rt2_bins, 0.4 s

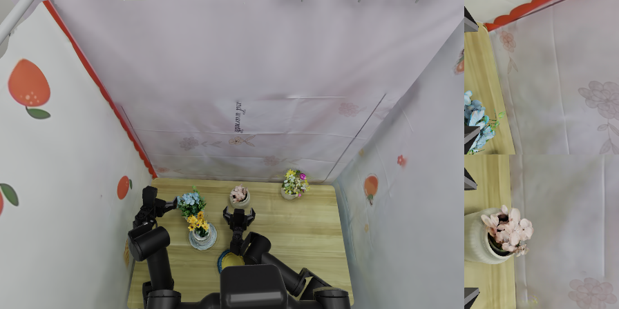R 445 -1 116, 90 -8 -44, -9 -100 1, 106. L 465 331 247, 80 -21 -56, -27 -96 -1, 107. Camera 59 47 1329, 49 -1 -87, -1 -100 1

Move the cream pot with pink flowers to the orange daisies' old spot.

0 159 126 117 129 128 128 1 128 128 128 128 128 128 0
